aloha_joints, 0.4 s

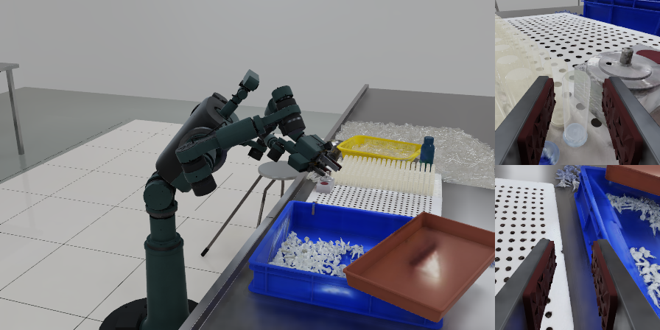R joints 62 92 151 106 64 -103 -52, 687 -232 200, 72 -50 -49, -48 -86 18, 19. L joints -7 66 -11 -110 -6 31 -56, 693 25 80, 55 -81 -20, -83 -56 1, 24. Base. Camera 389 -1924 826, 0 94 -34, 100 0 0
[-0.127, 1.155, -0.184, -1.912, -0.101, 0.538, -0.984, 0.28, 1.078, 1.600, 2.634, 1.845, 1.117, -1.796, -0.907, 0.22, 0.000, 0.000, 0.000]

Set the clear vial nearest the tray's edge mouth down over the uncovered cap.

[-0.125, 1.135, -0.184, -1.934, -0.103, 0.542, -0.983, 0.25, 1.078, 1.600, 2.634, 1.845, 1.117, -1.796, -0.907, 0.22, 0.000, 0.000, 0.000]
